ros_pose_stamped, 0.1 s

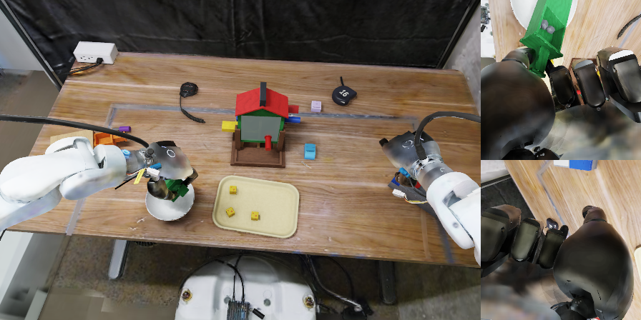R 438 -325 239, 28 -22 -93, -96 -15 -26, 35, tips 3 -135 244, 3 -180 244, 13 -139 144, 30 -147 140, 45 -146 122. L 378 180 186, -1 8 -100, 86 -51 -5, 14, tips -36 147 235, -38 170 235, -17 145 149, 0 151 138, 18 158 128. Camera 38 19 900, 52 2 -86, 4 -100 0
right_pose: {position: {x: 0.4377, y: -0.3246, z: 0.2387}, orientation: {x: -0.735, y: 0.653, z: -0.182, w: 0.012}}
right_gripper: {position: 0.0354}
right_thumb: {thumb_x: 0.0027, thumb_y: -0.1349, thumb_z: 0.2441}
right_index: {index_x: 0.0030, index_y: -0.1796, index_z: 0.2444}
right_middle: {middle_x: 0.0128, middle_y: -0.1394, middle_z: 0.1438}
right_ring: {ring_x: 0.0296, ring_y: -0.1469, ring_z: 0.1395}
right_little: {little_x: 0.0454, little_y: -0.1459, little_z: 0.1223}
left_pose: {position: {x: 0.3782, y: 0.1797, z: 0.1858}, orientation: {x: -0.868, y: -0.495, z: -0.017, w: 0.036}}
left_gripper: {position: 0.0138}
left_thumb: {thumb_x: -0.0361, thumb_y: 0.1470, thumb_z: 0.2349}
left_index: {index_x: -0.0375, index_y: 0.1700, index_z: 0.2352}
left_middle: {middle_x: -0.0168, middle_y: 0.1451, middle_z: 0.1488}
left_ring: {ring_x: -0.0003, ring_y: 0.1514, ring_z: 0.1376}
left_little: {little_x: 0.0182, little_y: 0.1579, little_z: 0.1277}

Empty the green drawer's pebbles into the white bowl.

right_pose: {position: {x: 0.4379, y: -0.3248, z: 0.2388}, orientation: {x: -0.735, y: 0.653, z: -0.182, w: 0.013}}
right_gripper: {position: 0.0360}
right_thumb: {thumb_x: 0.0029, thumb_y: -0.1355, thumb_z: 0.2439}
right_index: {index_x: 0.0032, index_y: -0.1790, index_z: 0.2442}
right_little: {little_x: 0.0453, little_y: -0.1460, little_z: 0.1222}
left_pose: {position: {x: 0.3901, y: 0.1862, z: 0.1968}, orientation: {x: -0.844, y: -0.534, z: 0.045, w: 0.001}}
left_gripper: {position: 0.0005}
left_thumb: {thumb_x: -0.0363, thumb_y: 0.1466, thumb_z: 0.2351}
left_little: {little_x: 0.0181, little_y: 0.1580, little_z: 0.1276}
